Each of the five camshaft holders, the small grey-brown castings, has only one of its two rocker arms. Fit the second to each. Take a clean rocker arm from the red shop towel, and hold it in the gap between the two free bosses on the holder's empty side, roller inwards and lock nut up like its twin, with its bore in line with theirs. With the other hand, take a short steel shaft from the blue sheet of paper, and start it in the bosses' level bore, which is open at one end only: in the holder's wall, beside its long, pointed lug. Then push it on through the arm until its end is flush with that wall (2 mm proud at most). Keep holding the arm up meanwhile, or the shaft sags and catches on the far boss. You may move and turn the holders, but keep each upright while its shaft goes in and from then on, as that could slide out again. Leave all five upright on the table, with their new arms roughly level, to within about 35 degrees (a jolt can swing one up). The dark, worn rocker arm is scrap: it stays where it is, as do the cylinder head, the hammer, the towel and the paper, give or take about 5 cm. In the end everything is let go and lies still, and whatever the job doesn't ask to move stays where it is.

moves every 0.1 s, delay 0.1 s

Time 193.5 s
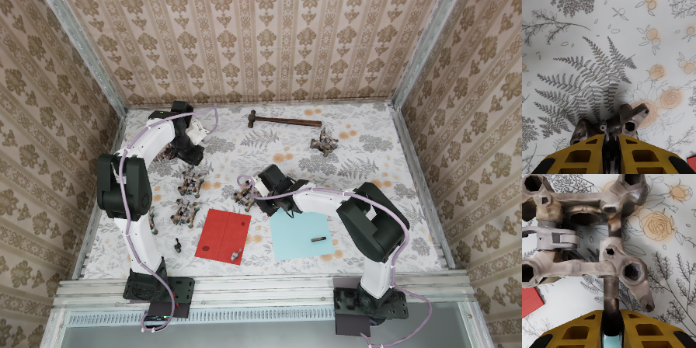C558 R495728363462586534568501574009 L437713393510598515587499451006

R502500497
R502500497
R502500497
R502500497
R501499498
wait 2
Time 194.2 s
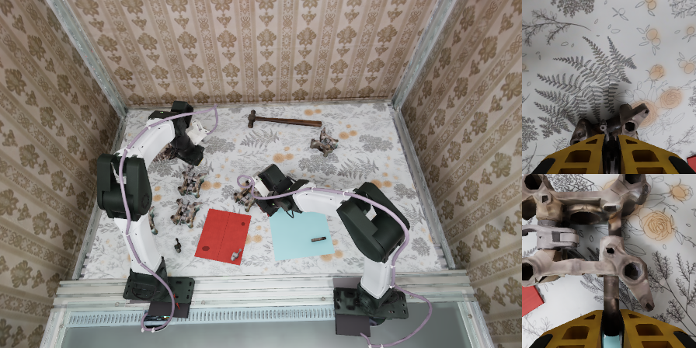C558 R495728363463586534567500574009 L437713393510598515587499451006

hold
hold
hold
hold
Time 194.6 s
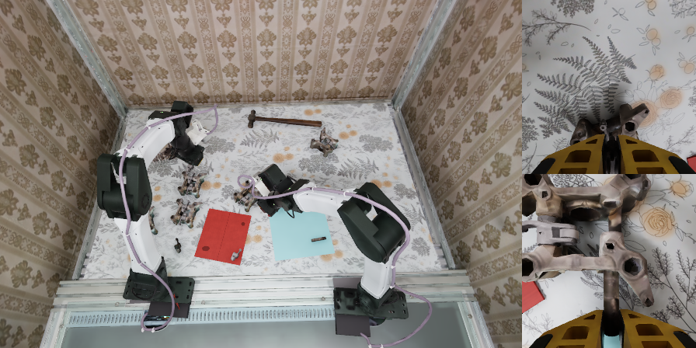C558 R495728362463587533567501574009 L437713393510598515587499451006

hold
R498500502
R496501504
R495501506501499500492
R493500508
R493501508
R493501508
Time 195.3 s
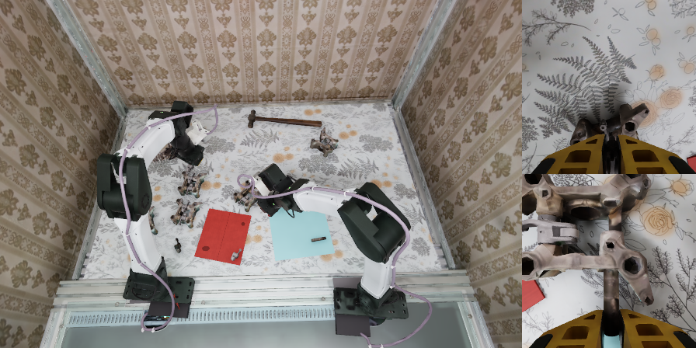C558 R496728362464587532567501574009 L437713393510598515587499451006

R492501508
R492502508
R492501509
R492501509
R493501508
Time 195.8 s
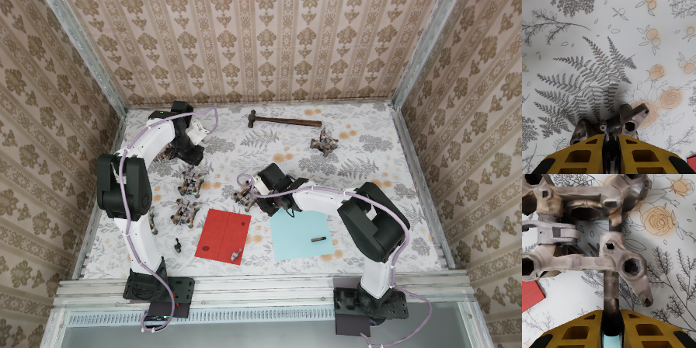C558 R495728363463587532567501574009 L437713393510598515587499451006

R495501506
R497501505
R497501504
R498500503
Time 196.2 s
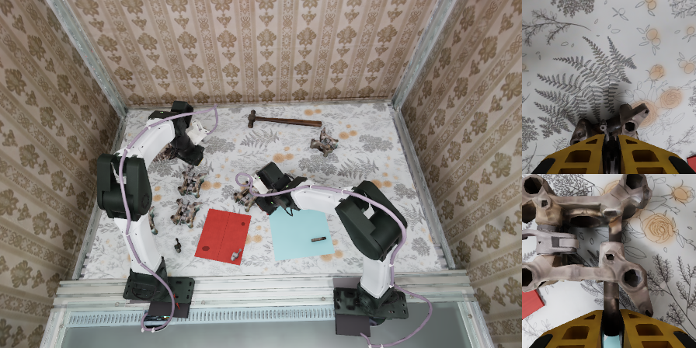C558 R494728363463587532567501574009 L437713393510598515587499451006

R498500502
hold
hold
hold
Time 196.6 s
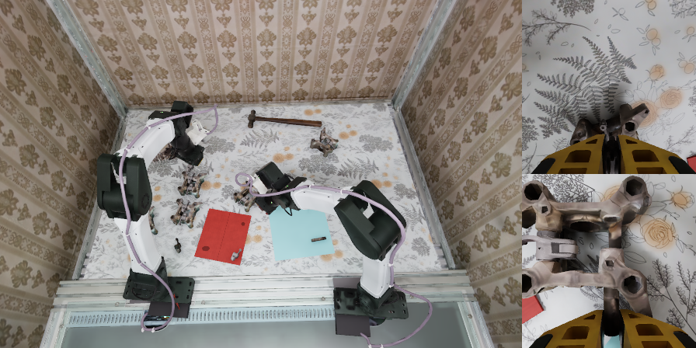C558 R493728364462587533567501574009 L437713393510598515587499451006

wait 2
R501500500500500500514 L504500504
R500500500500500500505 L509500509499500501494
L522500525498502501494
R502500502 L535497539498503501494
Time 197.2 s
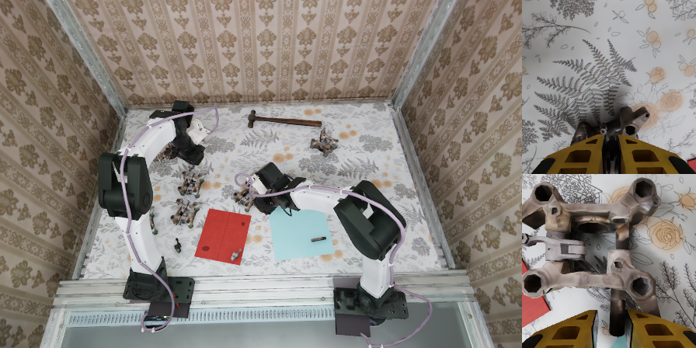C558 R493728363461586532566502575014 L439714397510598515586499450006

R502499501 L548496548500505500494
R503498500 L554496547500505500494
R505493497 L562495528501506500494
R507489495 L568494509501508500494
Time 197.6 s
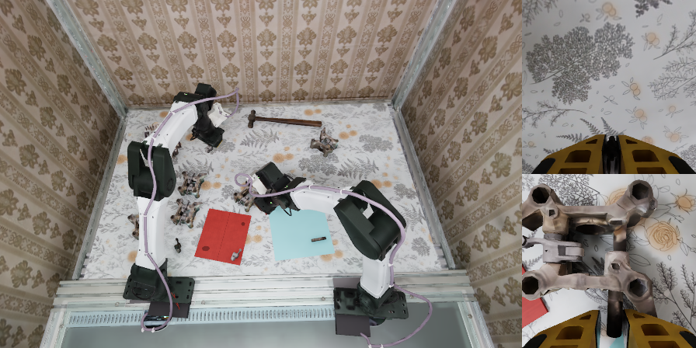C558 R493728364461586532566501575014 L457713417513597520582501443006

R507483496502501501500 L560494470497508502494
R507477498504502502500 L552493448495508502494
R509475497514508510500 L532494432495505502494
R511477496522514518500 L521481432501503500494
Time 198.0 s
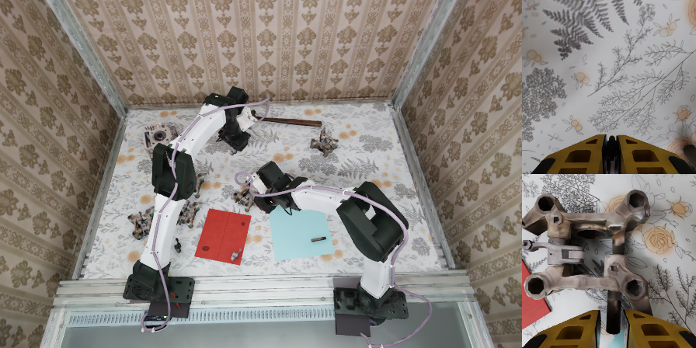C558 R493724364459584537567500574014 L476719402511599508574497433006

R515483492529520525500 L515473446507501497494
R509479496535523531500 L516475460511500495494
R500477502536522533500 L520491477510499495494
R496473508536521534500 L524507484507498496494
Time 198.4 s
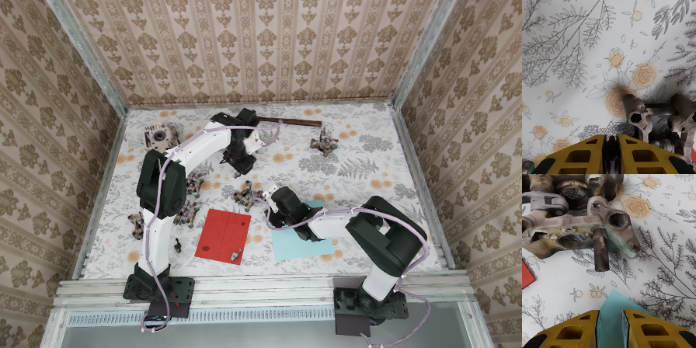C558 R502730356456566561578494563014 L480716382510599508572498430006

R493476513531519530500 L525509492506498497494
R496482509526516526500 L523506494505498497494
R498481507519512520500 L517501498505498497494
R499482504514509516500 L512501499504498498494
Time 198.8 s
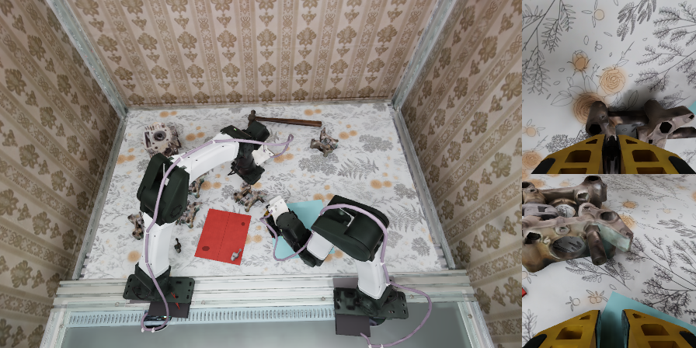C558 R500733358455543579586495551014 L487720378512599510571499430006

R500481503509507513500 L506500501503498499494
R501485500506505509500 L504498502503498499494
R502489498503503507500 L502497502502498499494
R502493497501502505500 L502498502
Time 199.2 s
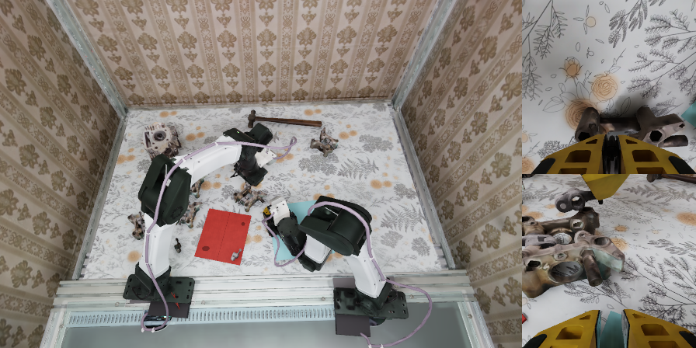C558 R500729360456532584588498547014 L488720378512599511572499430006

R502497496500501503500 L502498501
R503499496 L502498501
R502499496 L502498501
R501499498 L501498501
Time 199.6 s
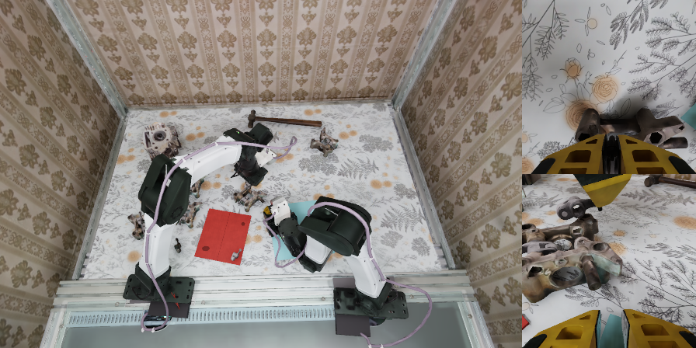C558 R500728359456532584589500547014 L488720378512599512572499431006

R500498499 L501498501
L500498500
L500498500
L500498500
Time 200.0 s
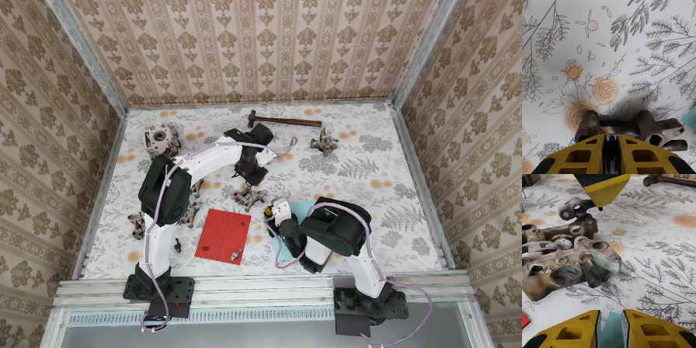C558 R500728359456531584589500546014 L488721378512599512573500431006

L500497500
L500497500
R498500501500500500486 L501499500
R497500502500500500486 L502501499500500501494
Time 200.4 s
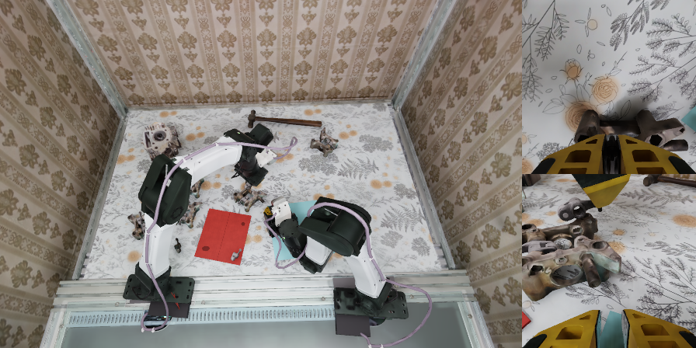C558 R500728359456531584589500546003 L488721378512599512573500431006

R496500503 L503503498499500502494
R495501504 L504505497
R494501505 L504507497497500502494
R493502506 L503508498497500503494
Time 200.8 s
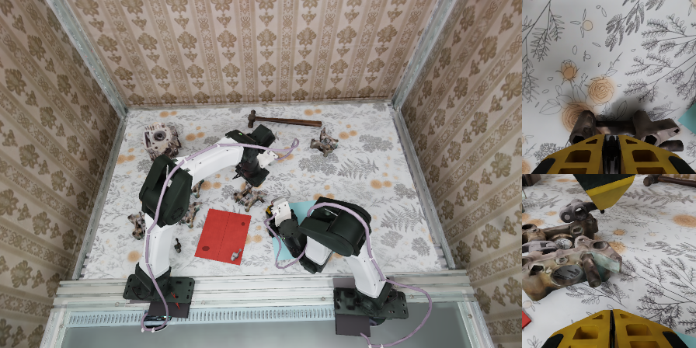C558 R500728359456531584589501546000 L489721377512599513572500431006

R494503506 L502508499497500503494
R496504504 L501508500497500503494
R497506503 L500508500497500503494
R498506503 L499508500497500503494
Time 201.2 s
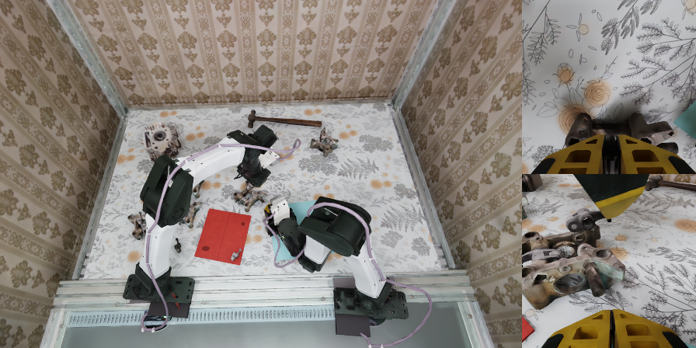C558 R499727359455530584589501546000 L490720377512598513572500431006

R498506503 L499508500497500503494
R498506502 L498508499497500502494
R499505501 L498505498498500502494
R501505501 L498501498
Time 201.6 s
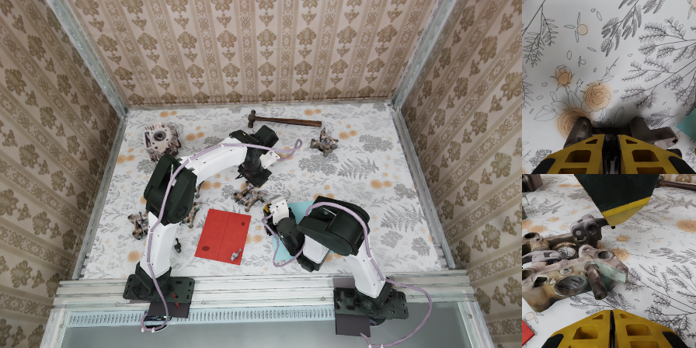C558 R498728360455530584589501546000 L490723377510599511572500431006

R501504500
R501504500
R501503500
R501502500
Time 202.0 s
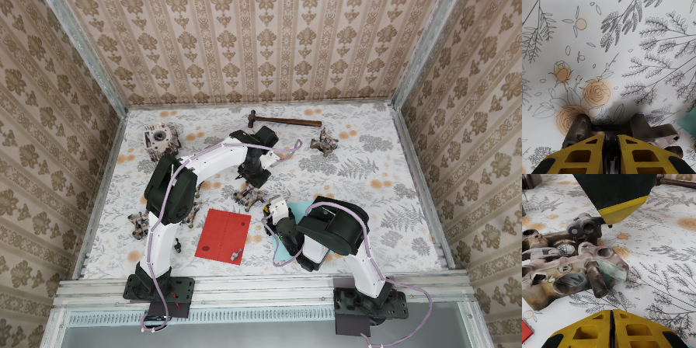C558 R498728360456531584589501546000 L490723377510599510572500431006

hold
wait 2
R498500502 L499502499499500500494
R496499504 L499504498498499501494
R495499505 L498507498497500502494
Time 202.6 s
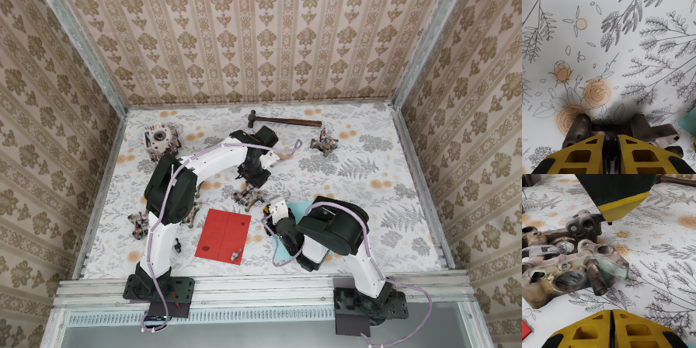C558 R498729360456531584589501546000 L490723377509599510572500431006

R495499505 L498509498496500503494
R496501504 L498509498496500503494
R498501502 L497506497497500503494
R500502501 L497503497
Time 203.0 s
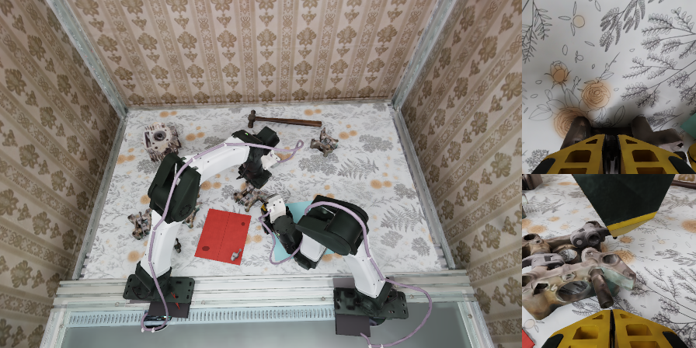C558 R496728361456531584589501546000 L490725377507599508572500431006

L498501498
L499501498
L499502499
L498503498
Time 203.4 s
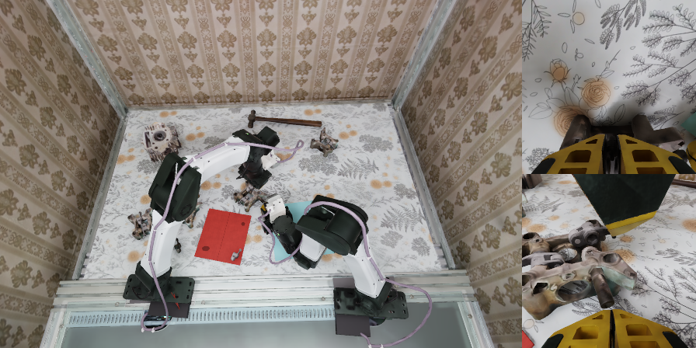C558 R496728361456531584589501546000 L490725377506600507572500431006

L499502498
hold
hold
hold
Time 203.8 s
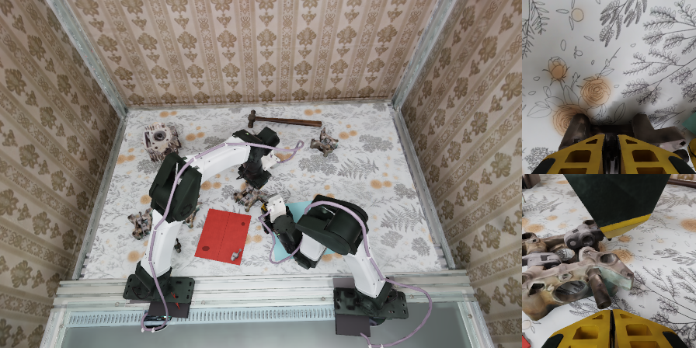C558 R497729362456531584589501546000 L489725377506600506572500431006

hold
L499504499
L499507499499500501494
L499509499498500502494
L498512498498500502494
L499508499
L500502500
hold
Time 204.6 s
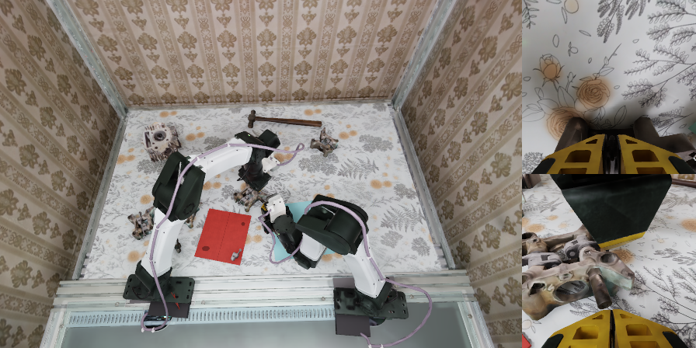C558 R497729362456531584589501546000 L489728376504600504572500431006

hold
R498499502
R497500503
R495499505
R493498506
R493498507
R492498506
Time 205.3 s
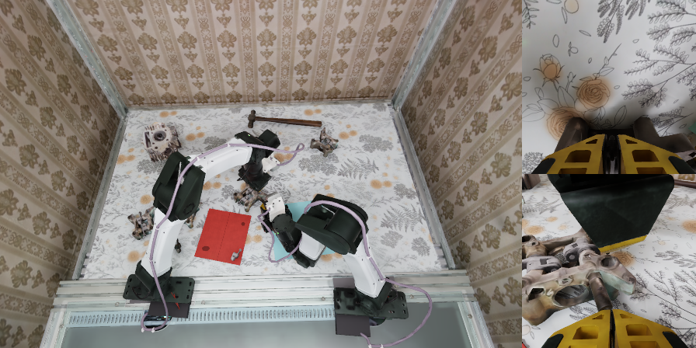C558 R496728363456531584589501546000 L489728376504600504572500431006

R492499506
R492500506
R494500505
R494500504
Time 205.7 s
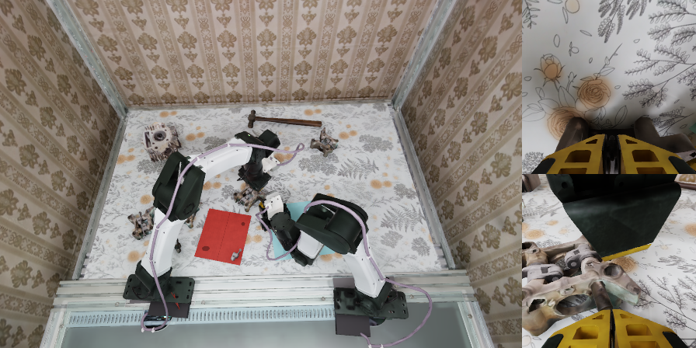C558 R495728364456531584589501546000 L489728376504600505572501431006

R494500504
R494500504
R494500504
R494500504
R494500504
R494500504
R494500504
R494500504
R494500504
R494500504
R494500504
R497500502
R500500499
R505501495
R507501493
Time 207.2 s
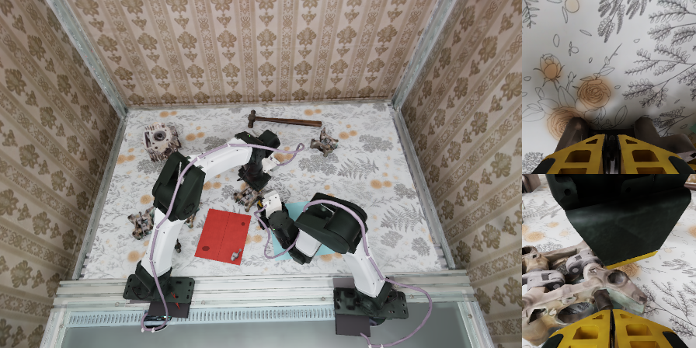C558 R493728365456531584589501546000 L489728376504600505572501431006

R509501492
R510500491
R508499493
R506496495
R505495496
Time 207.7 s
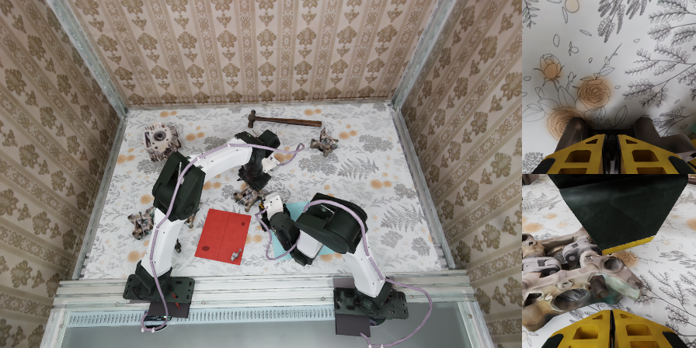C558 R495730364456533584589500546000 L489728376504600505572501431006

R505496495
R505496496
R503494497502500502500
R501492498503500503500
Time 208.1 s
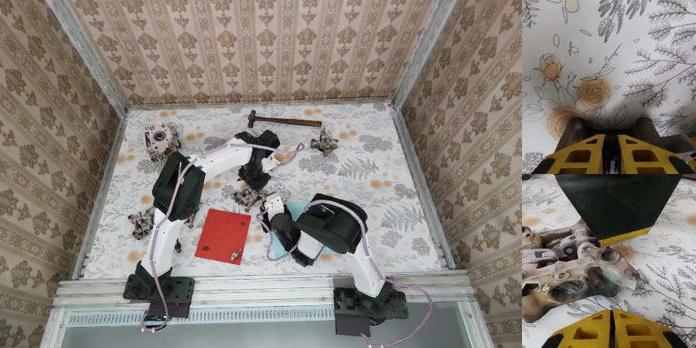C558 R496731363457534584589500546000 L489728376504600505572501431006

R501492498503500503500
R501492499502500503500
R499494500
R499495500
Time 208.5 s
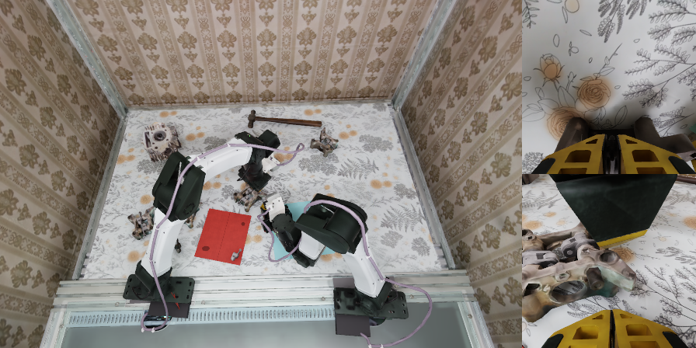C558 R496729363456532584589500546000 L489728376504600505572501431006

R499496500
R499497500
R499498500
hold
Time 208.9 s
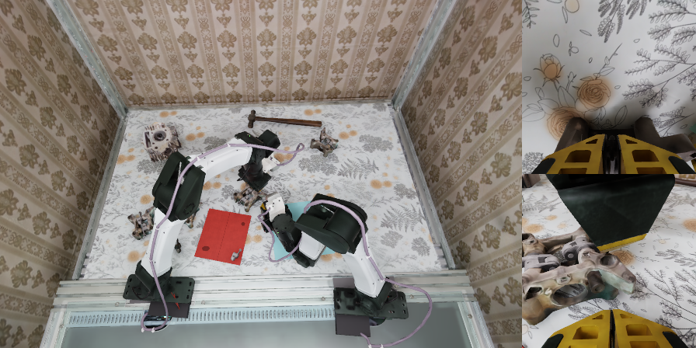C558 R496729363456531584589501546000 L489728376504600505572501431006

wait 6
L500500500499499501494
L500500500498498502494
L500500501498498502494
L501500501498498502494
hold
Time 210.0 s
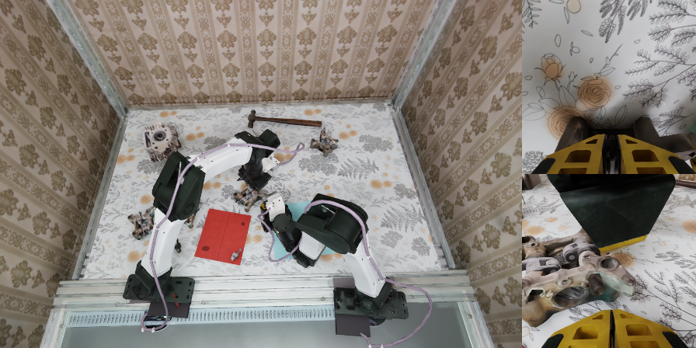C558 R496729363456531584589501546000 L489728376504600505573501432006

hold
hold
hold
hold
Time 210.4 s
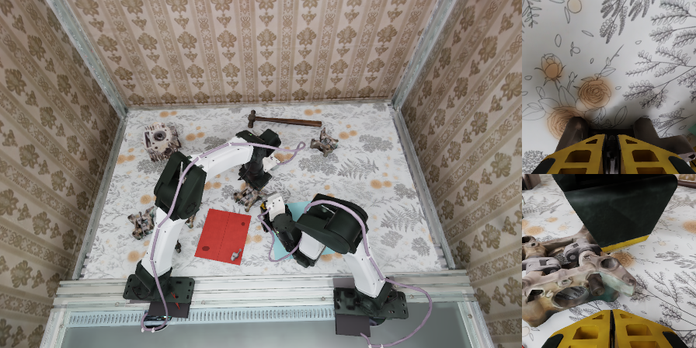C558 R496729363456531584589501546000 L489728376502600503574500432006

hold
hold
hold
L500501500499501501494
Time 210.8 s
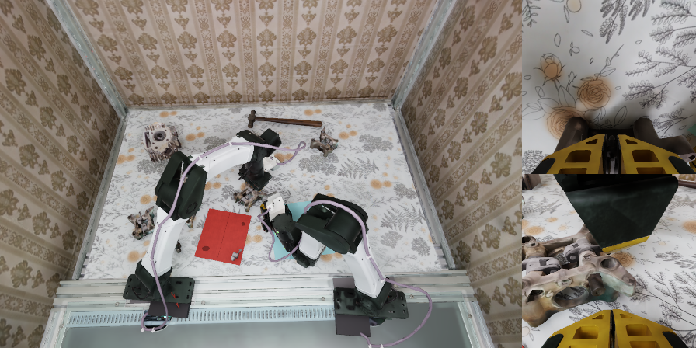C558 R496729363456531584589501546000 L489728376502600503574500432006

L499501500498502502494
hold
hold
hold
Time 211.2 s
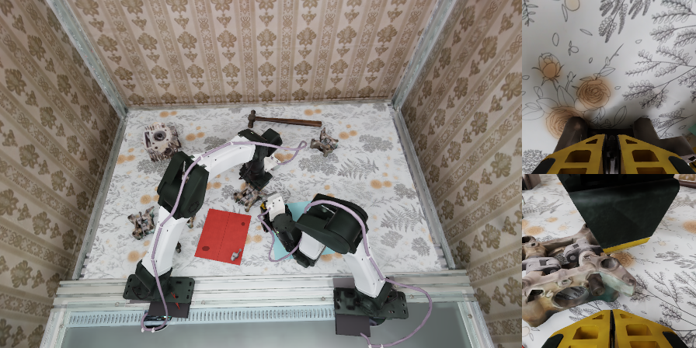C558 R496729363456531584589501546000 L489728376501600501574500432006

hold
L499500500499502501494
L499500499498503502494
L499500499498503502494
hold
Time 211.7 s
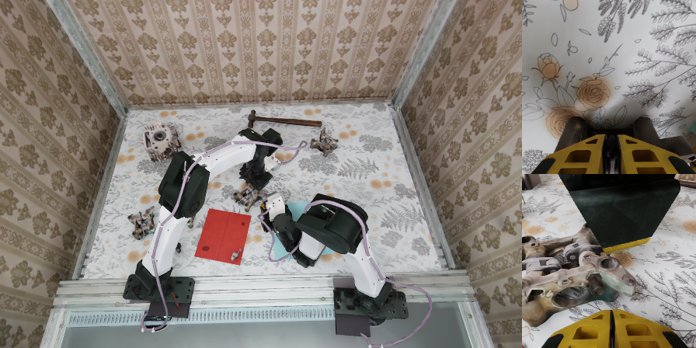C558 R496729363456531584589501546000 L489728376499600500573500431006

hold
hold
hold
L499501499
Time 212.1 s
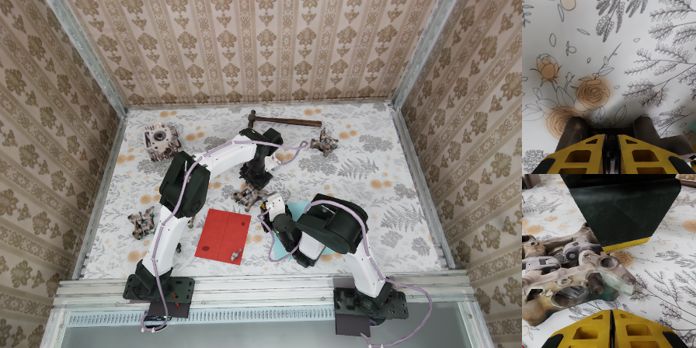C558 R496729363456531584589501546000 L489728376499600499572500430006

L499501499498500502494
hold
hold
hold
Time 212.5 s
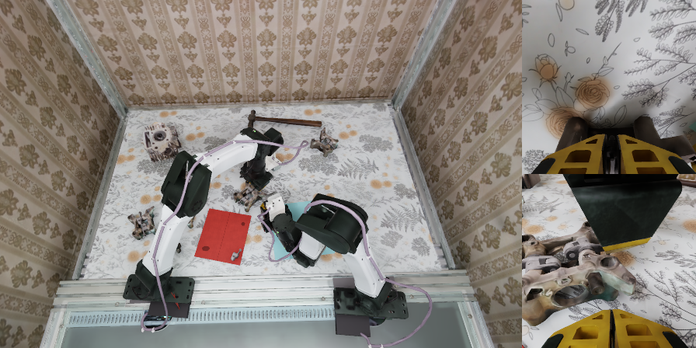C558 R496729363456531584589501546000 L489729376498600498572500430006

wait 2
R498500501
R496500503
R494500504
R494500505
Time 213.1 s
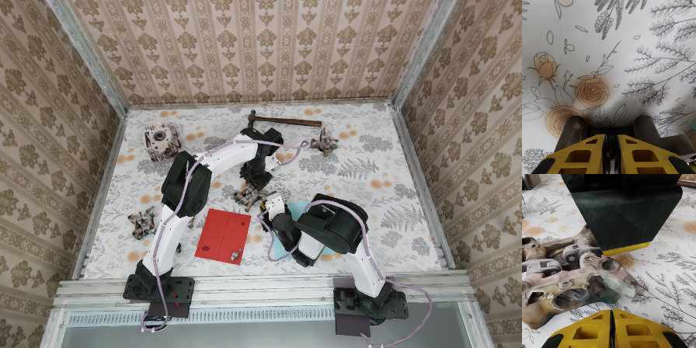C558 R495728364456530584589501546000 L489728376498600498572500430006

R495502504
R496503504
R497504502
R499504501
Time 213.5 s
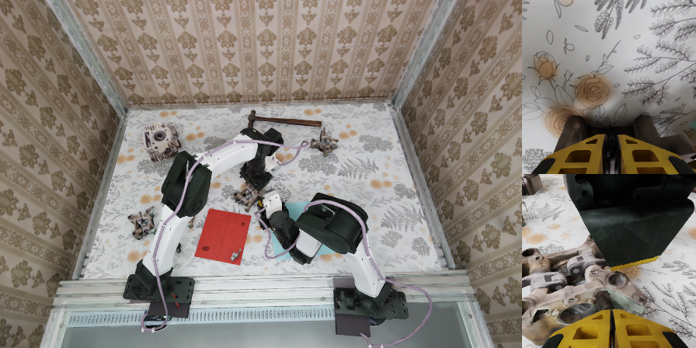C558 R493727365456530584589501546000 L489728376497600497572500430006

R500505500
R500504500
R500504500
R500504500
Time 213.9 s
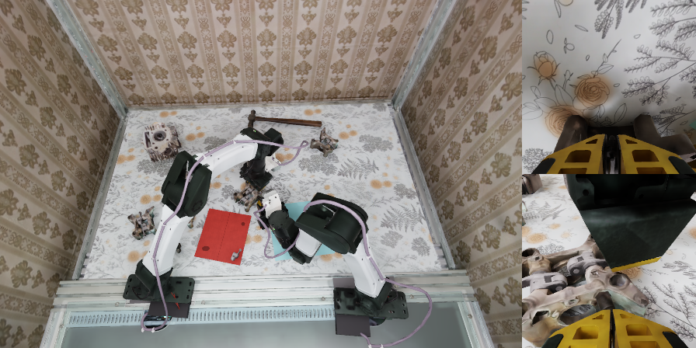C558 R493727365456531584589501546000 L489728376497600498572500430006

R500503500
R500503500
R500503500
R500503500
R500503499
R501503499
R501503499
R499502501
R497500503
R496500503
R496501503
R496502503
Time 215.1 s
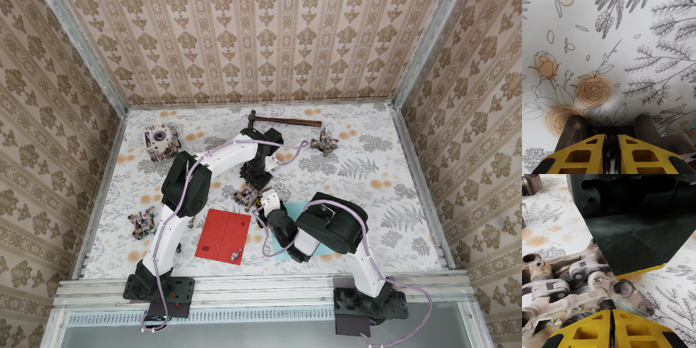C558 R492727366456530584589501546000 L489728376497600498572500430006

R496503505
R495503505
R497505503
R499505502
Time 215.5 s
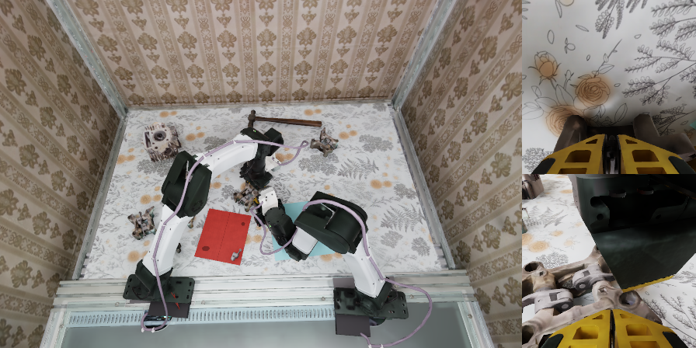C558 R490726367456530584589501546000 L489728376497600498572500430006

R499505502
R499505502
R499505502
R499505501
R499504502
R499504502
R499505501
R499504501
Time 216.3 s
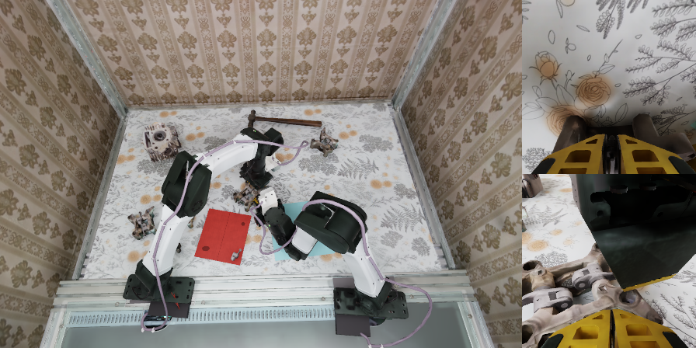C558 R490727367456531584589501546000 L488728376497600498572501430006

hold
hold
R500497500
R500497500
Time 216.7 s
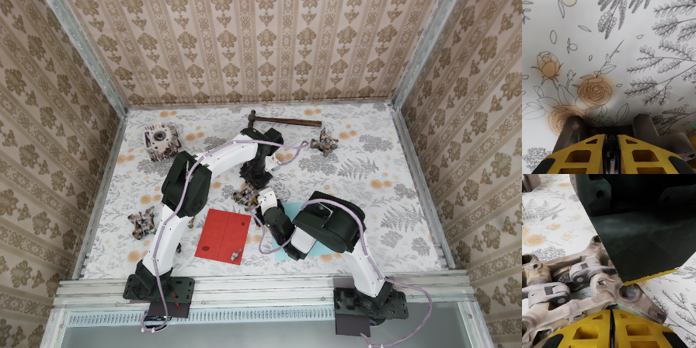C558 R490728368456532584589501546000 L488728376497600498572501430006

R500497500
R500497500
R500497499
R500497499
R500497499
R503495495 L501500500500500500514
R507493491 L501500500500500500506
R517486479500500500500 L501499500
R526476469500501500500 L503499497
R533467470494502497500 L502496498
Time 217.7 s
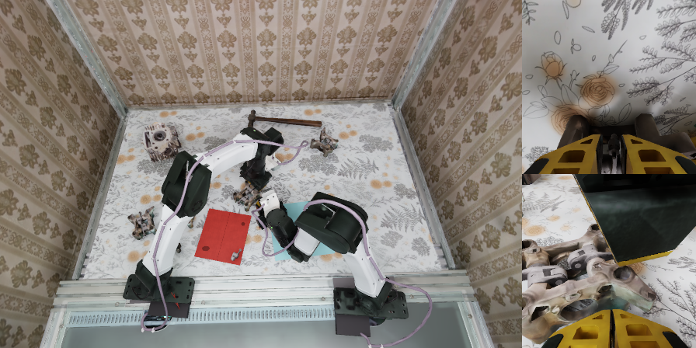C558 R495727363456534583588500547000 L488728377496600499572502430012

R534466473487501494500 L501493499
R533476480481502491500 L501488499
R534495482477501487500 L500484500
R532520485476502483500 L494482494500498499500
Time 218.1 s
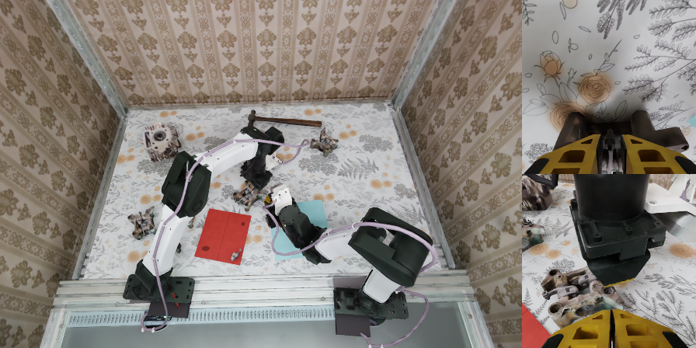C558 R502709358454538580588504548000 L489726376497600498571501430012

R525525487479501484500 L488482487500497498500
R516521488485501489500 L482485481501496498500
R511512492491502494500 L481482481503495496500
R507504496496502497500 L483483484503495496500
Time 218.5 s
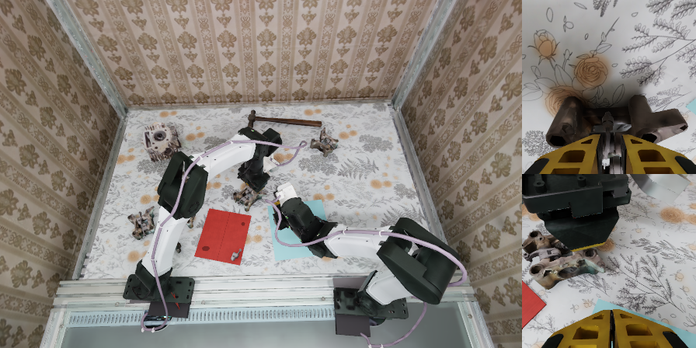C558 R507716355460557572588501548000 L484725370495600495572500431012

R504498500499503499500 L491487493504495495500
R503495501 L499488503506496494500
R503494502500503500500 L502488506506497495500
R502494502 L503487507506498495500
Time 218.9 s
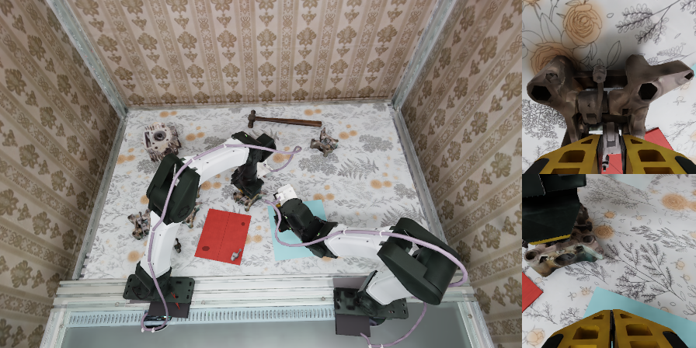C558 R507717354461559571588501548000 L482725367495600494574499433012

R501496502 L502486507506498495500
R502499501 L502486507506498495500
R502500501 L502486507506498495500
R502500501 L502487506505498496500
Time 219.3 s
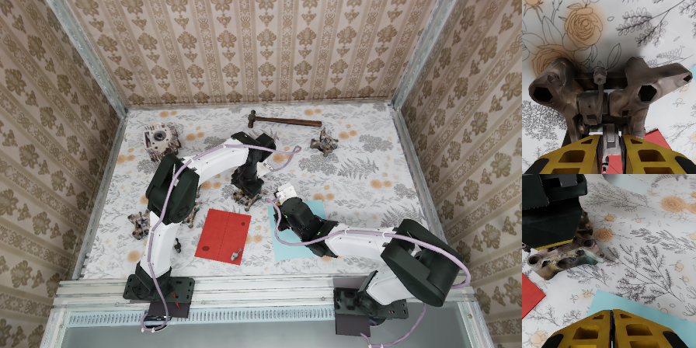C558 R507716355461559571588502547000 L482723367498600497574499433012

R502500501 L501492504503499497500
L500499502
L498503501
L498502501
